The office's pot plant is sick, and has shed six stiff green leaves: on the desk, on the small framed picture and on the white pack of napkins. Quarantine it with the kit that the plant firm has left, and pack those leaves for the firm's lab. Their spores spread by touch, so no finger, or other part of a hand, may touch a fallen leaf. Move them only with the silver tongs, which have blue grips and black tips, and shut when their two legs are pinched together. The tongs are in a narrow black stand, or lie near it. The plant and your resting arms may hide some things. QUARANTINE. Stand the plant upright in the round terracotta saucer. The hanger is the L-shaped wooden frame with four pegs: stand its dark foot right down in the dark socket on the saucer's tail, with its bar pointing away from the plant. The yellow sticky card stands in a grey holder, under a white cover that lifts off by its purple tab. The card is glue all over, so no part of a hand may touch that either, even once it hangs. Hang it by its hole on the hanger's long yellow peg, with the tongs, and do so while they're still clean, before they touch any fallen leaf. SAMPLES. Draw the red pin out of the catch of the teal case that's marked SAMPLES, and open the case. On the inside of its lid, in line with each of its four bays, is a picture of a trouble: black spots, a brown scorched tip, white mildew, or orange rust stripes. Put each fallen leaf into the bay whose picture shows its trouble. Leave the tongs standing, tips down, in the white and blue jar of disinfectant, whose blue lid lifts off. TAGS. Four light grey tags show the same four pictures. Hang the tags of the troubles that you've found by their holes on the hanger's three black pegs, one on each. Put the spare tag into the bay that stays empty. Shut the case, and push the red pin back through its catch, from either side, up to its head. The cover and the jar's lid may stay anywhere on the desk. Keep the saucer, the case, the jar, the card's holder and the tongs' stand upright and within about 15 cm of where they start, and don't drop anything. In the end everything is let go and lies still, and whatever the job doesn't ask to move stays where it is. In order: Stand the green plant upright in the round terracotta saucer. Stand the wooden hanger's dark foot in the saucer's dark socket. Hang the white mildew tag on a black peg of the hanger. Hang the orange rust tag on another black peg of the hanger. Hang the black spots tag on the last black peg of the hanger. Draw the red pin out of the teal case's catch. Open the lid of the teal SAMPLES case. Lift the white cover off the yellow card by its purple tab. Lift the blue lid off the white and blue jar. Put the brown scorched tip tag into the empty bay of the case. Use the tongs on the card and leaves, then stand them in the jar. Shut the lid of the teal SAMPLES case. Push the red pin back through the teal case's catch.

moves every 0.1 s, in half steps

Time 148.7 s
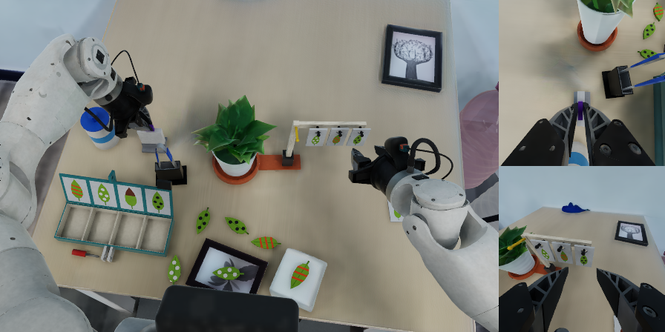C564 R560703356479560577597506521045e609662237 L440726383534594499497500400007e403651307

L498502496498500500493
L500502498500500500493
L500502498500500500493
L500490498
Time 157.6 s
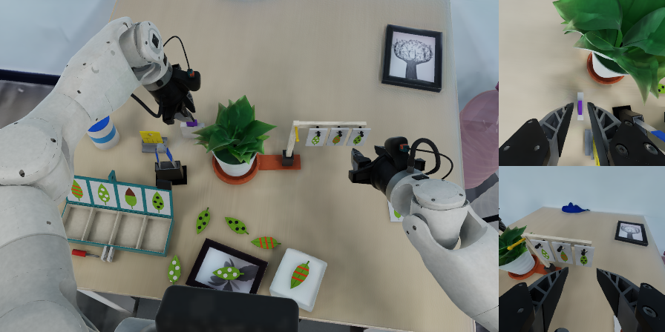C564 R560703356479560577597506521045e609662237 L465723390534594498496500400023e419644318

hold
L498496502
L498496502
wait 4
L488498499500502502500
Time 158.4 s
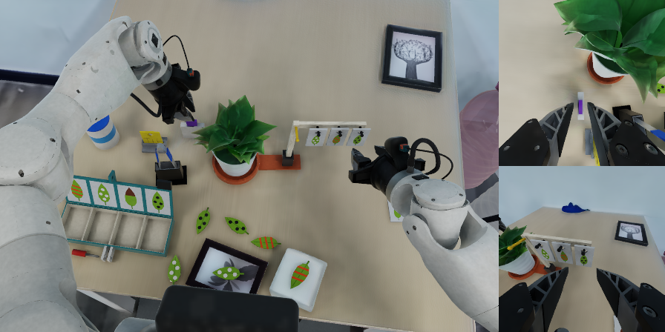C564 R560703356479560577597506521045e609662237 L464722390534594499496500400023e419644318

L476496498500506504500
L470494499500508504500
L474494498500506504500
L472496498500506504500
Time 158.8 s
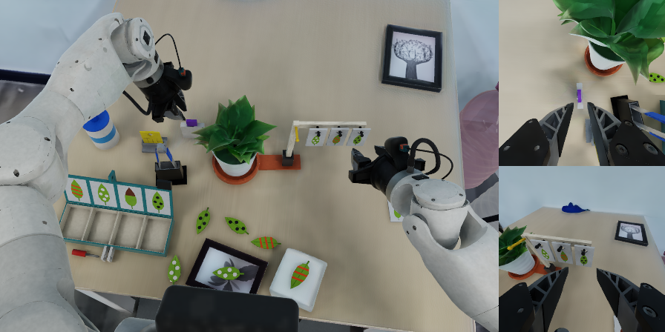C564 R560703356479560577597506521045e609662237 L459721390531595497491500400023e417643317

L472496498500508504500
L470494499502508504500
L468494499502508504500
L478496498500506504500
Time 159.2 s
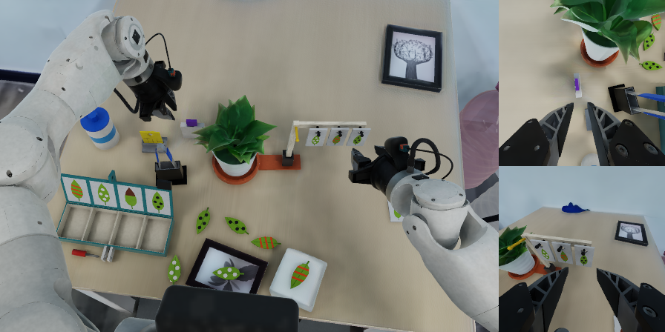C564 R560703356479560577597506521045e609662237 L454720389529596497486501401023e416642317

L478496498500506504500
L474494498500508504500
L470494499500508504500
L470494501500508504500
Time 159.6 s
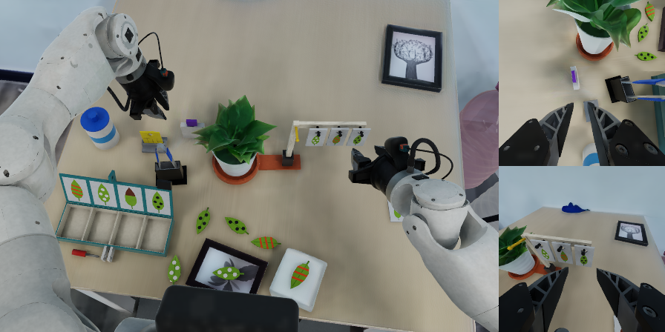C564 R560703356479560577597506521045e609662237 L449718389526596495480500402023e415640316

L474496500500506504500
L476496500500506504500e496482500
L474496498500508504500e496480498
L466494501502508506500
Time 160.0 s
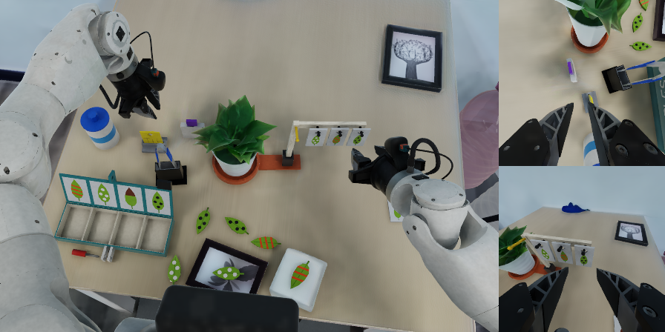C564 R560703356479560577597506521045e609662237 L443717389524597494475500403023e414638316

L470494499502508504500
L476496498500506504500
L480496498500506504515
L474494498502508504515
